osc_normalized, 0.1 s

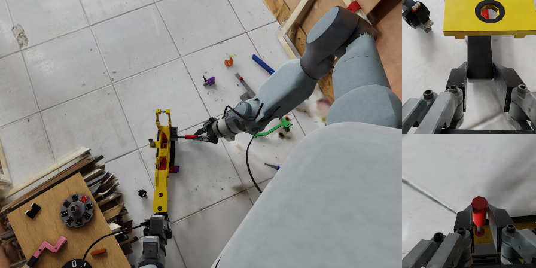R 368 -247 21, 51 36 -78, -56 83 2, 17. L 295 42 17, 41 -57 -72, -81 -58 0, 26. Camera 124 44 1181, 19 -26 -95, -80 -60 0

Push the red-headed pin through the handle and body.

[0.002, 0.000, 0.001, 0.000, 0.000, 0.000, 1.00, 0.002, -0.001, 0.000, 0.000, 0.000, 0.000, 1.00]
